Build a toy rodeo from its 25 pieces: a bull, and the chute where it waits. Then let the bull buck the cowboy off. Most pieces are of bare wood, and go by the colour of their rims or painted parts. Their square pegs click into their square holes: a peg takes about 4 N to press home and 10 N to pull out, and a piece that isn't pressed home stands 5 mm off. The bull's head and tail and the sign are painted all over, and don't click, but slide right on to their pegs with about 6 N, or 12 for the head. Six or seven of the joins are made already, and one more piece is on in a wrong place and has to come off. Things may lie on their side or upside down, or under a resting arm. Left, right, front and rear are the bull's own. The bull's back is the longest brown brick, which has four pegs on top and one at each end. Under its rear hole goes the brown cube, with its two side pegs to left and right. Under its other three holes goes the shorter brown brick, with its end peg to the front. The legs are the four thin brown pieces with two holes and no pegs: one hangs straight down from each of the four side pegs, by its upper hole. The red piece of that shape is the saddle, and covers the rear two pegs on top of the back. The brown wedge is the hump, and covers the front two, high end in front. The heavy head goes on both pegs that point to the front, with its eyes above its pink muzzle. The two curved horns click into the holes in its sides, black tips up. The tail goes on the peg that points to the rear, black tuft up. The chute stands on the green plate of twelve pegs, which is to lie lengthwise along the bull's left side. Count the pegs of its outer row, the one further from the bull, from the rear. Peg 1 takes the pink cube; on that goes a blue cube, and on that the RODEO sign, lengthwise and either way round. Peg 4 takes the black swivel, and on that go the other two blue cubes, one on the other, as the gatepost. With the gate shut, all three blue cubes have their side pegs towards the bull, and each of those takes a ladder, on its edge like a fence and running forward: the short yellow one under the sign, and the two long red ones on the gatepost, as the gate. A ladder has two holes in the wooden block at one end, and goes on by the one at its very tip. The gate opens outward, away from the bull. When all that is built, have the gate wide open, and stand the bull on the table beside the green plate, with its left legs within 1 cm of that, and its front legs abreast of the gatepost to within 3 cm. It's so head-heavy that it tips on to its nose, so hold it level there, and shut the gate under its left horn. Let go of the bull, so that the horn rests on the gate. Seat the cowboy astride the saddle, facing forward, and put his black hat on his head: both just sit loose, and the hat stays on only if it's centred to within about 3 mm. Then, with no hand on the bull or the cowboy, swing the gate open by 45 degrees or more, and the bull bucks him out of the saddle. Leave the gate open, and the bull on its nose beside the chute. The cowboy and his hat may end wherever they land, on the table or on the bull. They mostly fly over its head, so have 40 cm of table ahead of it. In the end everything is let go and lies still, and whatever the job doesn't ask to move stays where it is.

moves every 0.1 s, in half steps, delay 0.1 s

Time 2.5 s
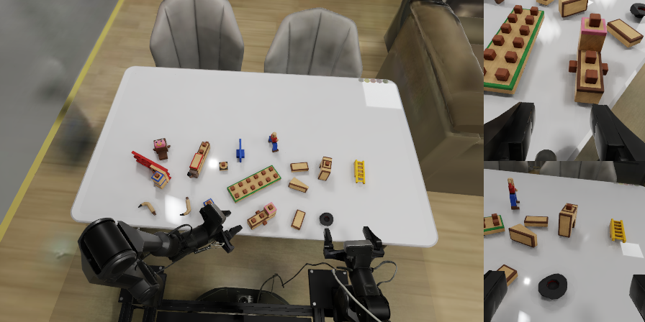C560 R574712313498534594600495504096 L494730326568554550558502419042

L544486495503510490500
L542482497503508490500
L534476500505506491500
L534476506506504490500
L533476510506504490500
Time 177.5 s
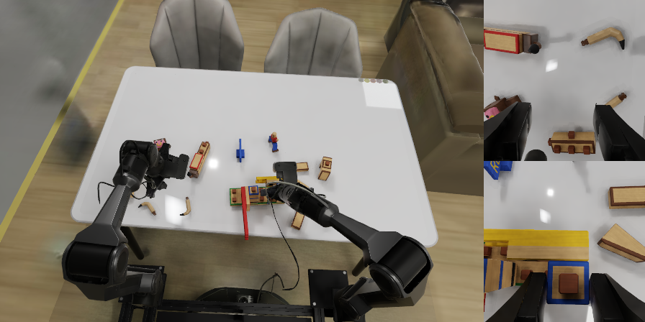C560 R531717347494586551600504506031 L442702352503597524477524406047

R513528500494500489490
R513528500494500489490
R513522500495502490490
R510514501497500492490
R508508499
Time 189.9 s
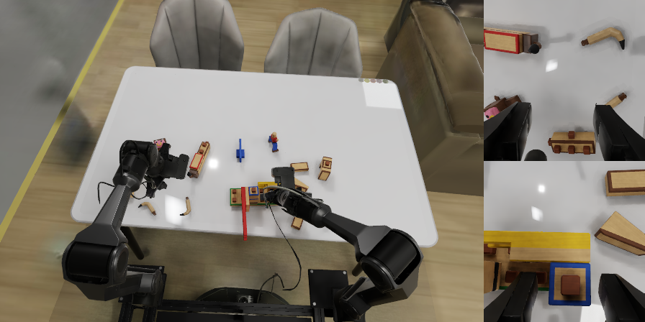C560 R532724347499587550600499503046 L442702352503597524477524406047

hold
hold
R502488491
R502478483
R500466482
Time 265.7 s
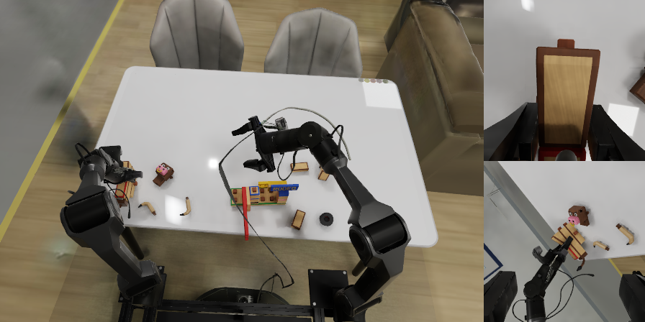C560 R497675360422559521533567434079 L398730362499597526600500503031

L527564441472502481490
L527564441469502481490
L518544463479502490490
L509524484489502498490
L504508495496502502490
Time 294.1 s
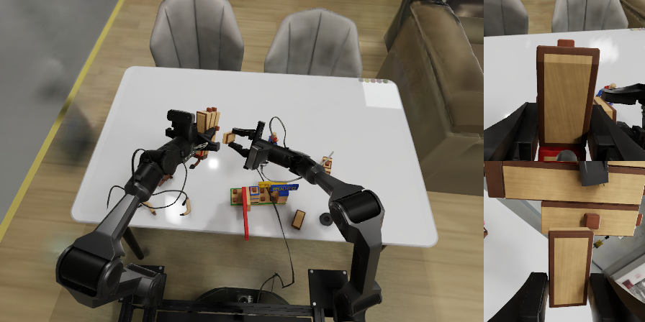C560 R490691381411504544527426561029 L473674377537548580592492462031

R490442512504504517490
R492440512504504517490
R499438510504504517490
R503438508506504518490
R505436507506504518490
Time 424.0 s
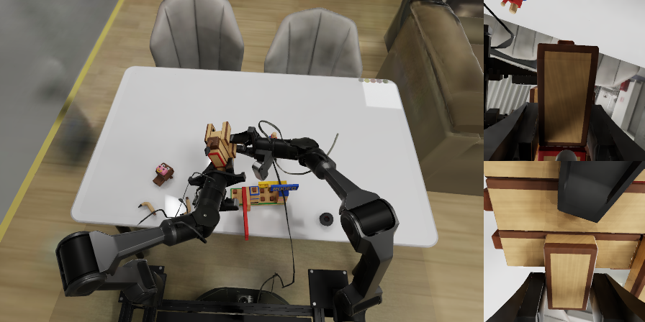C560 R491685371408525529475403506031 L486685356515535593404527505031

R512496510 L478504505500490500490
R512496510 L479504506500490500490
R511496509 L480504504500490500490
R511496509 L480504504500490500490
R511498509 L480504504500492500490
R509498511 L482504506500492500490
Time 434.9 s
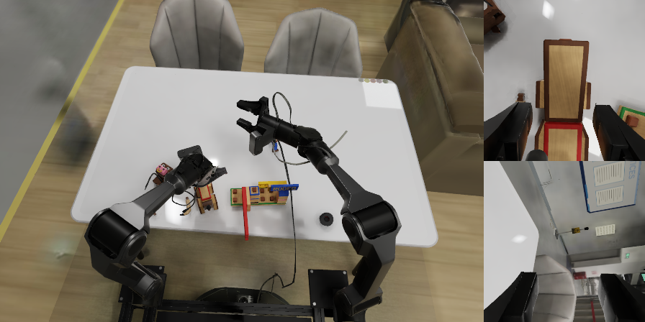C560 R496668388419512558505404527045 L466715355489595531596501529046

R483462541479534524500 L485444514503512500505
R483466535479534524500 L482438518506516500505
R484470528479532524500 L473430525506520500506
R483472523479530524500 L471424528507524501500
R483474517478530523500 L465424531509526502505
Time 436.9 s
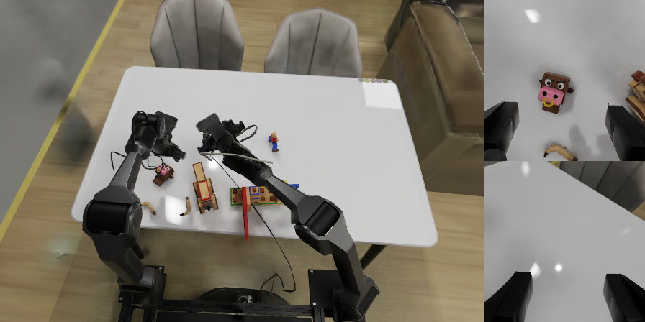C560 R476692386469557576585480549054 L436705373493597524591516461068

R490478465494512500500 L483526517495512496500
R492478464496512499500 L488520514497510495500
R491480458494512498500 L490520512498510493500
R496476468497510497500 L492516512498508493500
R496480459495510496500 L491516511498506493500
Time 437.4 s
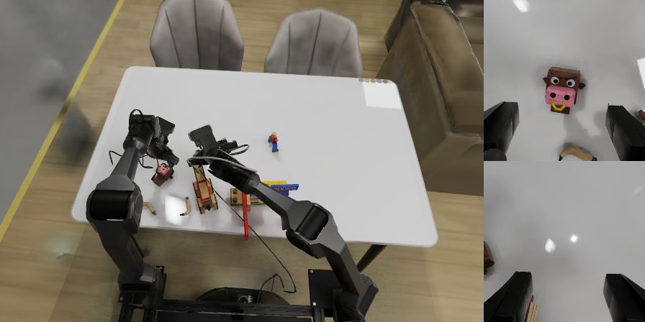C560 R471702372475573564591495541054 L430715374495599514586512450068

R492484454493510496500 L491518508498506493500
R497482461494510495500 L493512508500504494500
R498482459495510493500 L495512503498504493500
R503482463497508492500 L498512499497504492500
R506476471501508493500 L500510497497502492500
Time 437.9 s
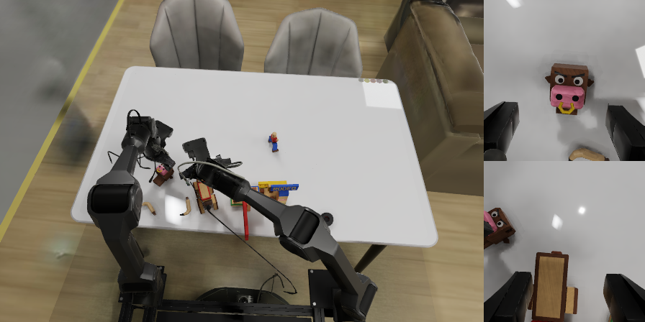C560 R467708361479582553594502535054 L428719374495599509583509445068

R505474478504506493500 L502508494497500492500
R509472487507504492500 L505506491495500493500
R511470494509504492500 L506504490495500493500
R513468498511502491500 L508504488495498493500
R513462506515502492500 L508502491498498493500
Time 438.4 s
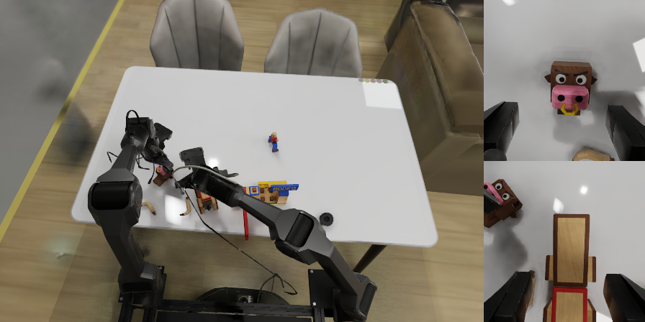C560 R465711353482588544595504530054 L426722374496600506582507443068

R515466513515500492500 L509502492498496493500
R514468520516500493500 L508504494500496494500
R514472523518500492500 L510504495501496493500
R515474526518500492500 L508506497501496493500
R518468526519500493500 L508502499502496494500
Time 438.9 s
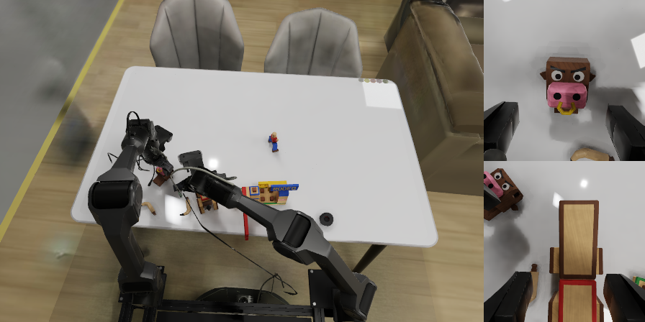C560 R464714351483589542596504529054 L426724372497600504582505443068

R518462526519500493500 L510498501502496494500
R516458524521498494500 L510496501502496494500
R516456524521498494500 L510494501502496494500
R516456524521498494500 L510494501502496494500
R516456524521498494500 L510494501502496494500
R516458524521498494500 L508494499502496494500
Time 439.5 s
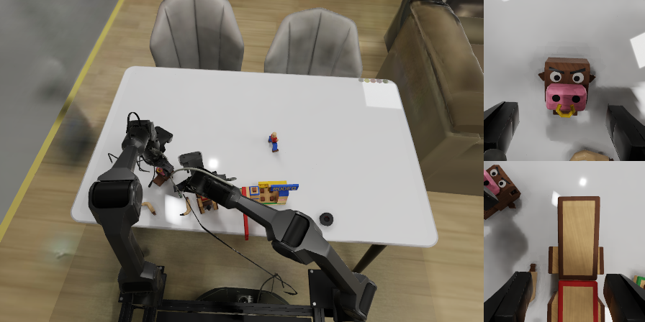C560 R465714352484589542596504528054 L427725372497600504582504443068

R514464523518498494500 L506494500
R511478518512498495500 L503494500
R506490511507500495500 L500492500
R503498505 L499494502
L499496502
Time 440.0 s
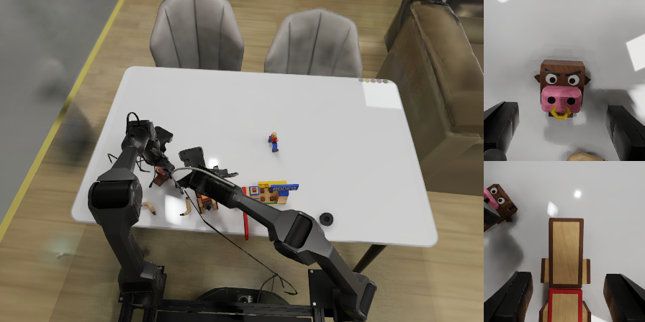C560 R466710354485586548596500529054 L428725372499600504583503444068

hold
hold
hold
hold
hold
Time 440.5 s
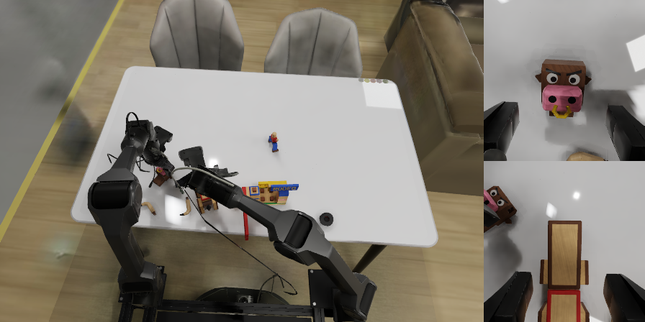C560 R466709354486586549596500529054 L427725372499600504583503444068

hold
hold
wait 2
R494518510 L500522503497500500500
R489534519500498500500 L500538503493500499500
R486542525 L500550503491500498500
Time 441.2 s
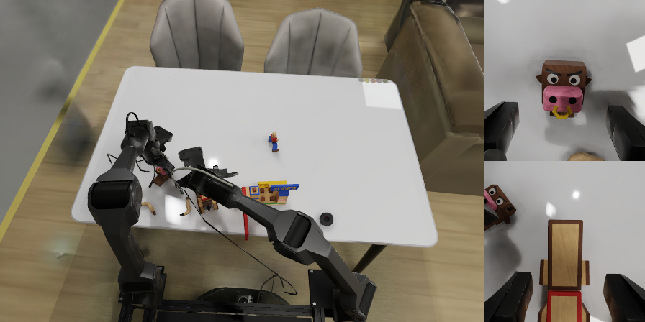C560 R466711355486586548596499529054 L427725372499600505583503444068

R489530519 L502546501491500498500
R492522522 L500540500494502500500
R492514522 L501538498
R492514522 L503538497
R496508517 L501530496
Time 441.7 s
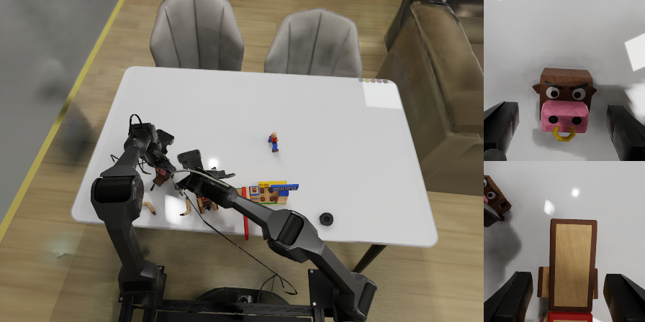C560 R464718357487587548595498530054 L427732373500600502583501445068

R497506516 L501526496
R494506516 L502526494
R494508516 L502530494
R494510516 L502532494
R496508517 L502530494
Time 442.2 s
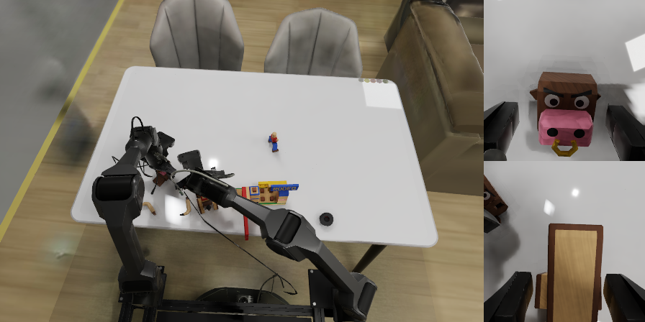C560 R464721359487587548595497530054 L427735373500600502584501445068

R495502515 L502522494
R497496513 L502516494
R497492510502500504460 L502514494496502499460
R498490509502500504460 L502512494494502500460
R499492507502500504460 L502512494494504500460
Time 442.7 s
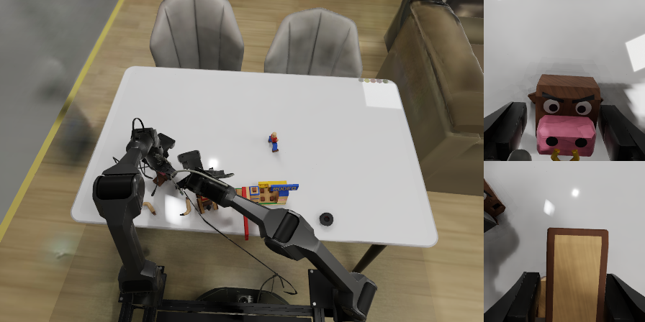C560 R463723360487587548595497530036 L427737373500600502584501445049

R500492506502500504469 L501510496497502500460
R500494506502500504469 L501510496497502500460
R500494506502500504469 L501510496497502500460
R500494506 L501510496
R499494504 L501508496
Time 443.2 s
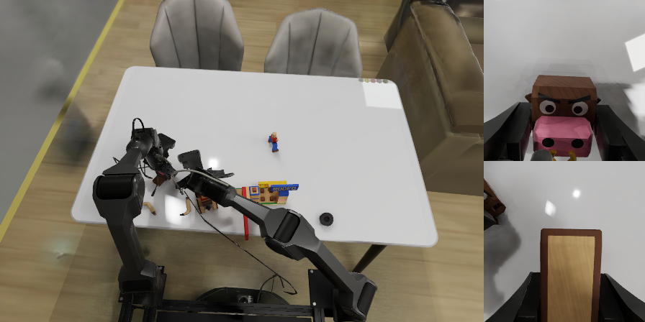C560 R463723360486587548595498531031 L427737373500600502584501445044

R499494504 L501508496
R499496502 L501508496
R500496500 L501508496
R498496499 L501508496
R498496499 L501508496
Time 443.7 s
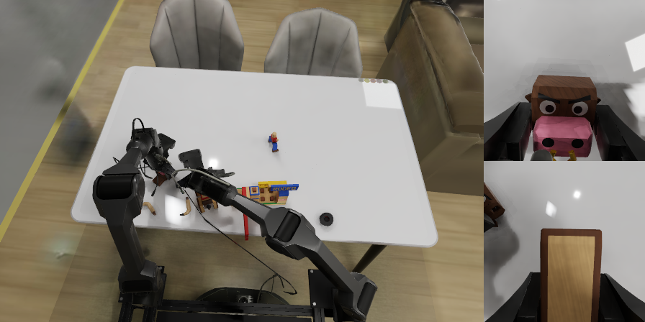C560 R464723361486586548595499531031 L427737373500600502584501445044

L500508497
L501508496
L501508496
L500508497
L501508496
L501508496
R500482500 L501502498
R500466500 L500498500500500500490
R501444498503496500490
R504434495501490498490
R505424488504480498490 L500482500
R507410482506474500490 L500464500
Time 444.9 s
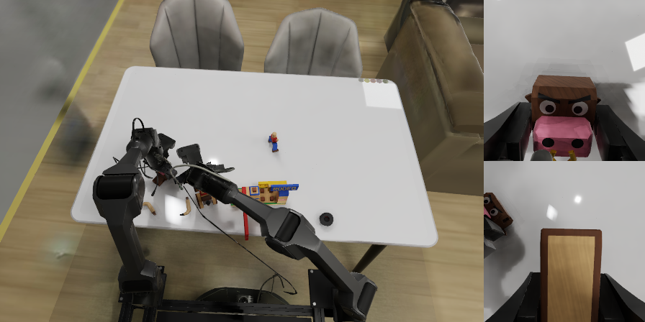C560 R463713361483585550594498534031 L427737373500600502583501445044

R514402480506470500490 L505456510510502503490
R521404476507468498490 L508448518519504506490
R525414477505470497490 L509444529526506509490
R529422472507468495490 L513440537536506510490
R529426469507468495490 L515442544542508510490
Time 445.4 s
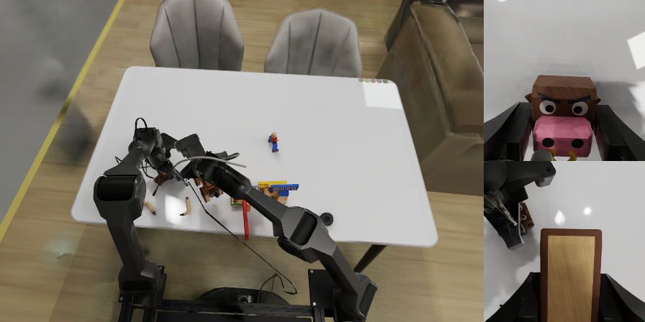C560 R466695358474582550586496551031 L429735373498600504581504442044

R527432468507468495490 L515444544542508510490
R530434468507466495490 L519442545545508509490
R536436465508466494490 L523440546547510506490
R533448468505468494490 L523440546546510505490
R540454469507466492490 L531434550550512503490
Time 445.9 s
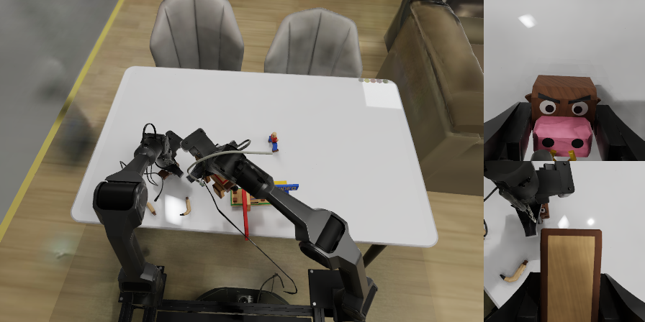C560 R475678351466580549571488569031 L434732378494597525575521438044

R546462468506462490490 L538426551554514502490
R534478476505470491490 L531430547547512501490
R538484477506466490490 L540422548551514499490
R546490477505464488490 L550416546556518496490
R558496473506456484490 L566408543562522493490
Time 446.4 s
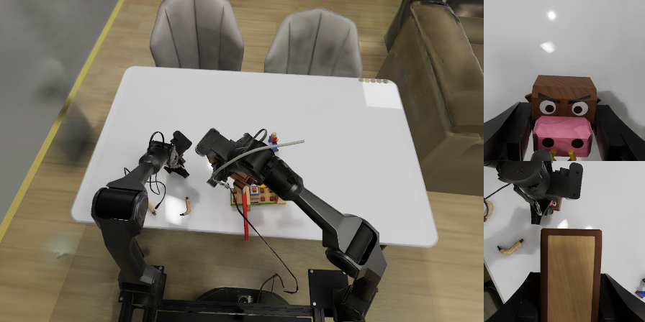C560 R486670347462580546556480580031 L440729381495591542570533436044

R561496476506454484490 L574402543564526489490
R560506473506452484490 L582396536564528487490
R559516471506452484490 L587392530564528484490
R554526470505452485490 L592388521562530480490
R550530472503454487490 L596386514561532476490
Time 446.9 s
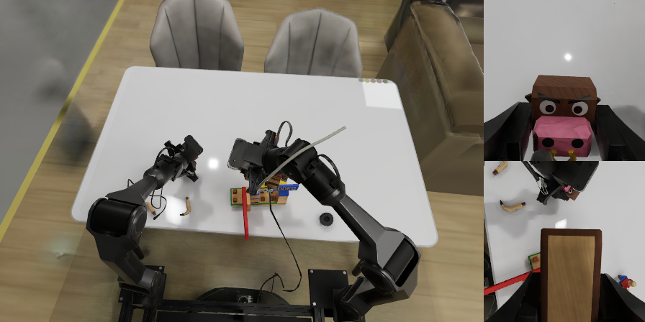C560 R504666341460582541527467591031 L452723382507577564560548436044

R523528483499466492490 L574398516551524478490
R518530482500466494490 L574396509549524476490
R521538479498464496490 L578392501549526474490
R516538482495468496490 L571396503545522475490
R513536485500466497490 L575390496546524471490
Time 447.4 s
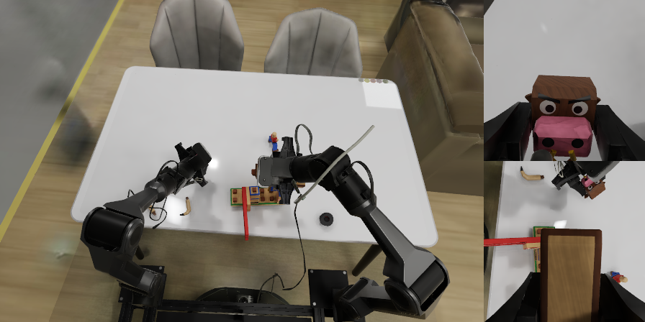C560 R518667335458583537502460592031 L465717379524563574554555436044

R513536485503466500490 L580388487547528469490
R508536488502468501490 L574392487543526471490
R505536491503468503490 L578388480543528468490
R505536494506468505490 L579386473543528466490
R501536496503472505490 L573388473540526466490
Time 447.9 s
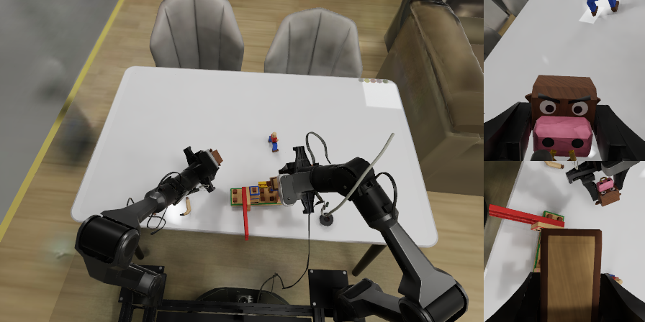C560 R527670331455582535482453586031 L475712373540551576549558435044

R500536497506472505490 L573388465540528463490
R501538498508472507490 L573386458538530462490
R500538500506474508490 L569390459535530462490
R486530507499482510490 L567388452535530459490
R474520512492490512490 L567386444534532458490
